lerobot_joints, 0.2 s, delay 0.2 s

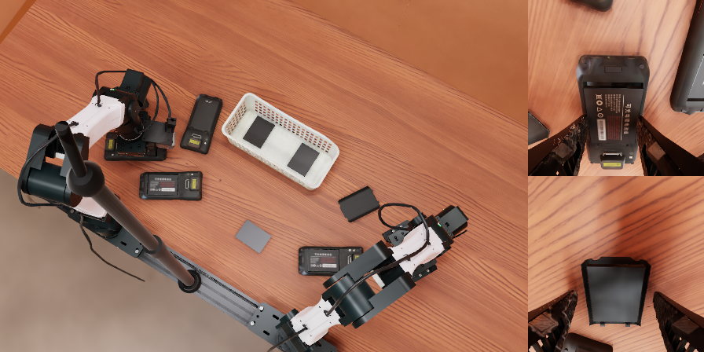R joints -23 110 65 -45 0 7, 299 -379 21, 1 -1 -100, -50 -86 0, 76. L joints 15 85 40 -45 0 75, 203 303 33, 0 0 -100, -87 -50 0, 52. Camera -54 -205 1394, 24 15 -96, 52 -85 0
{"right_j1.pos": -23.0, "right_j2.pos": 109.9, "right_j3.pos": 64.5, "right_j4.pos": -44.7, "right_j5.pos": 0.0, "right_j6.pos": 6.5, "right_grip.pos": 79, "left_j1.pos": 14.8, "left_j2.pos": 84.9, "left_j3.pos": 39.9, "left_j4.pos": -45.3, "left_j5.pos": -0.3, "left_j6.pos": 75.0, "left_grip.pos": 54}

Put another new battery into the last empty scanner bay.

{"right_j1.pos": -23.0, "right_j2.pos": 110.0, "right_j3.pos": 63.9, "right_j4.pos": -44.5, "right_j5.pos": -0.3, "right_j6.pos": 6.9, "right_grip.pos": 79, "left_j1.pos": 14.6, "left_j2.pos": 84.6, "left_j3.pos": 39.9, "left_j4.pos": -45.3, "left_j5.pos": -0.2, "left_j6.pos": 75.0, "left_grip.pos": 46}
